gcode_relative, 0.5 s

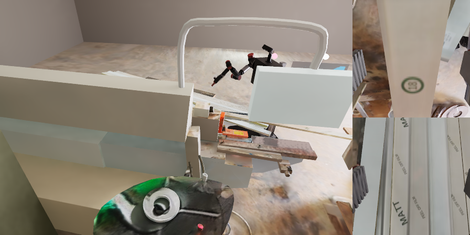R 526 -186 340, 41 -38 -83, -69 -72 -1, 70. L 260 476 283, -11 7 -99, -51 -86 0, 69. Camera 1347 2086 1412, -13 -83 -55, -99 16 0

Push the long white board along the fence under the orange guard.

T1 G91 G1 X0.0 Y0.0 Z0.0 A0.0 B0.0 C0.0 S70.0
T2 G91 G1 X12.5 Y-5.2 Z-0.3 A-1.4 B-0.6 C0.5 S70.0
